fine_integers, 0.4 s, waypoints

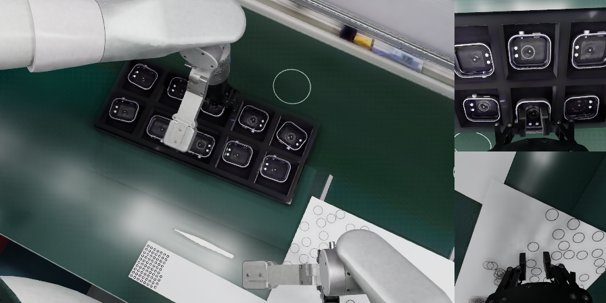R 283 -238 38, 1 0 -100, 86 51 1, 24. L 483 79 51, 0 -1 -100, -10 99 -1, 20. Camera 171 -111 953, 25 13 -96, 46 -89 0
28289,-23773,3774,15562,27242,68,2385,48273,7908,5056,-1592,31366,-109,1955

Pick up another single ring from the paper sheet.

28172,-23805,3642,15536,27249,48,2326,48172,7968,4910,-1575,31366,-103,2546
